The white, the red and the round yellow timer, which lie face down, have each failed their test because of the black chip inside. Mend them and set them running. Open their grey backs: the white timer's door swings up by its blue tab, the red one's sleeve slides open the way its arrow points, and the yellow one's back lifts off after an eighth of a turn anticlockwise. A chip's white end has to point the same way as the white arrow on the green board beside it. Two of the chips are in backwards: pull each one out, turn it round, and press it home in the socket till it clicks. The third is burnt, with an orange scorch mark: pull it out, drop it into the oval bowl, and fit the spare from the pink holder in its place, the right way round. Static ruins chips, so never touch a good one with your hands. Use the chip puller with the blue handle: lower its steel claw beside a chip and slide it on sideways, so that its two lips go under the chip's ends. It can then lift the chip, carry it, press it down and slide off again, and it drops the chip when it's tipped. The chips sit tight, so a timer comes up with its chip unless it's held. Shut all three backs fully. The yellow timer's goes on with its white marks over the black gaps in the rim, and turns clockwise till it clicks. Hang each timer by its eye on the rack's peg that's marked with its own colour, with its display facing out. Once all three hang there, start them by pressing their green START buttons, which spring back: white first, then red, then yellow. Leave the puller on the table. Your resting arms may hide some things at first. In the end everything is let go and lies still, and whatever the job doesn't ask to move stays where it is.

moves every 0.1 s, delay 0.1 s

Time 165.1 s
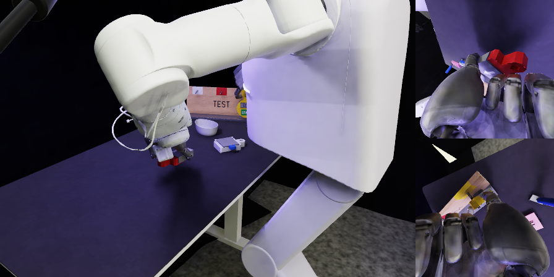C524 R544594586522576562598485484042e610489551 L478607462530590530428501569073e478521360

R496491475
R496491476
R496492478
R498494485
R499496491
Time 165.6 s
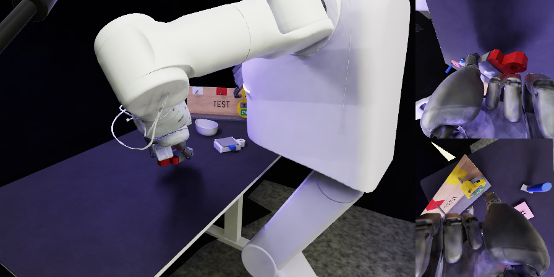C524 R542590574522576562598485484042e611487550 L478606462530590530428501569073e478521360

R500499496
hold
hold
hold
R495499495495504501500 L504496508503497497490
R490497490489507502500 L507492517506494495490
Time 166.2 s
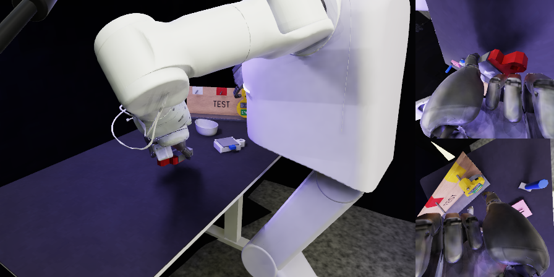C524 R541589572522577560597485483042e611487550 L478606463530590531427501568073e477521361

R478495479479512505500 L515484536512487490490
R467493469470518507500 L521476551517482485490
R463492465466520508500 L520468555521481480490
R462492464464521509500 L516462554524480477490
R462492464464522509506 L509458549526480475490
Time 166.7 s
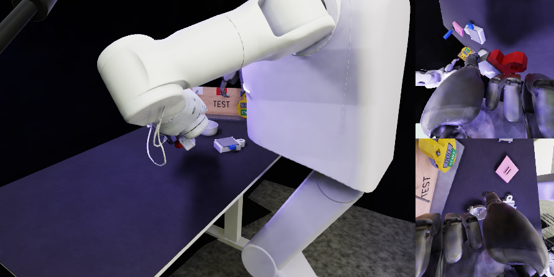C524 R526586558523597509591482462042e608490551 L485593485538566565411507545073e476529369

R462492464464521508506 L503456545527481474490
R462492464464521508505 L492456538527481473490
R462493464464522509500 L486456533528482472490
R462493464465521509500 L476461522529483473490
R462493464465521508500 L470466513530484473490
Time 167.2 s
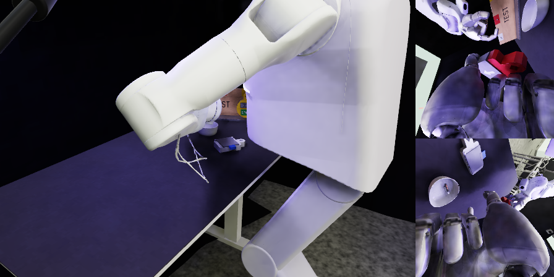C524 R505581538495580440575463446049e601500553 L481569506526505596410537523073e480545378

R462493463464522508500 L462477499531484473490
R463493463464521508500 L458485489531485472490
R463493463464521508500 L459498479527488474490
R463494463464522508500 L462505474524490478490e539527499
R467495467468519507500 L473506480516493485490e532521501
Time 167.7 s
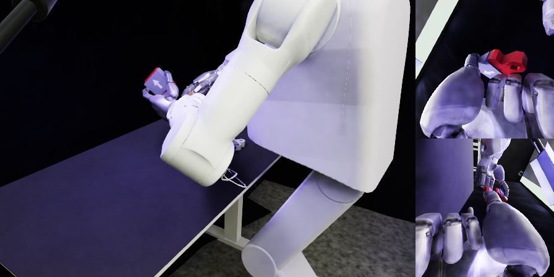C524 R484575518454521414561437452049e595515552 L460560502489449585430565530073e496562379

R471496470472517507500 L484504488510495491490
R480497480482512505500 L493501495505498496490
R489499487489506502500
R494499495495503501500
R499501498 Le506504501
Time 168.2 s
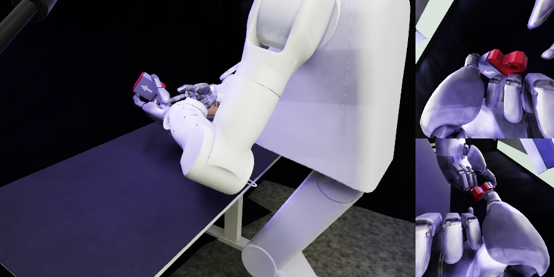C524 R472573507436486425558427464049e588529548 L454561497477440577436569535073e505568379

Le506504501
hold
hold
hold
hold
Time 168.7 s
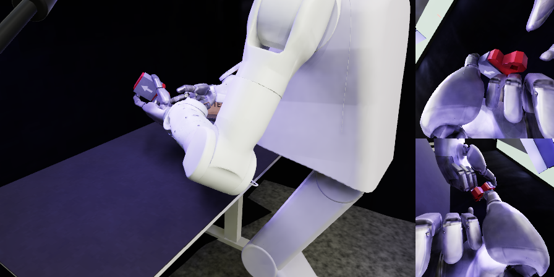C524 R472573507435485425558427464049e588529548 L454561497477440577436569535073e506568380

hold
hold
hold
R498499497
R495498495
R491496489
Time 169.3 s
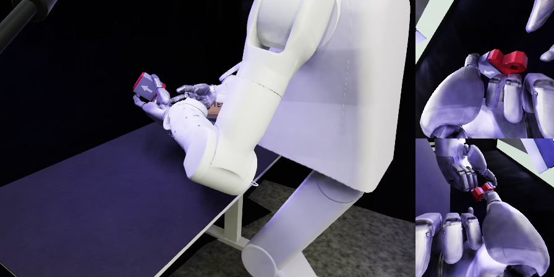C524 R472573506435486425558427464049e587529548 L454561497477440577436569535073e506568380

R487496485
R487496485
R488497486
R492498490
R495499494
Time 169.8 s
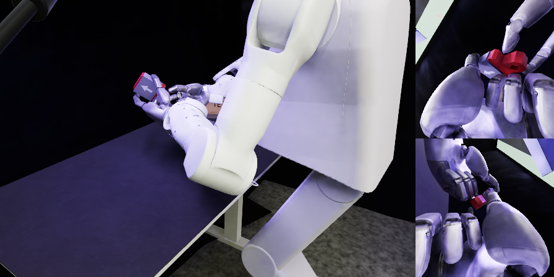C524 R466571500435485425558427464049e582530546 L454561497477440577436569535073e506568380

R497500498500500499491
R498499500500500499491
R498499502500500500483
R498499502500500500488
R498498501500500500483
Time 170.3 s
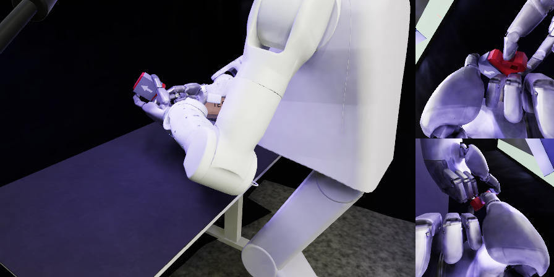C524 R465571499435486425558427464031e581530545 L454561497477440577436569535073e506568380

R498499501500500500488
R498499501500500500491
R499500501500500500491
R499500501500500500491
hold
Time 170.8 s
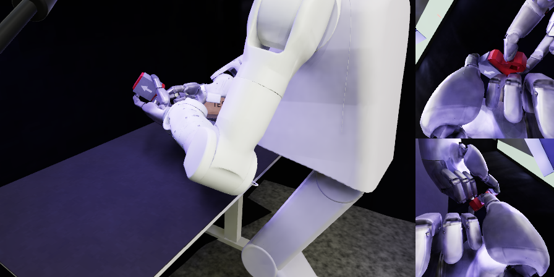C524 R464571499436486425558427464027e580530545 L454561497477440577436569534073e506568380

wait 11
L502500501
L502501501
L503500502500500500514
L503500502
L504499503500501500508e509505503
L502499502e510506504
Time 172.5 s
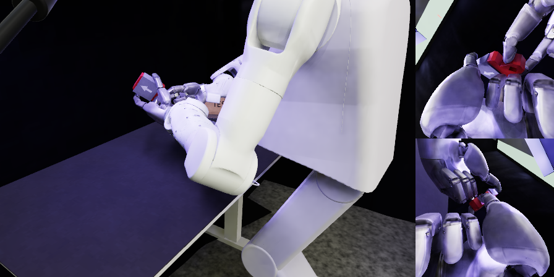C524 R464571499435486425558427464027e580530545 L454561498477440577436569534081e507569380

L502499502500500500513
L503499503500500500514
L502503498500500500508
L501506492
L501511482
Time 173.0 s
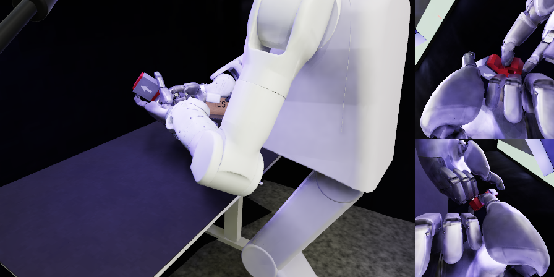C524 R464571499435486425558427464027e580530545 L456562497478440577436568535092e510570379

L501515476e513499481
L501516476e515500482
L502514478
L501510484
L500507490
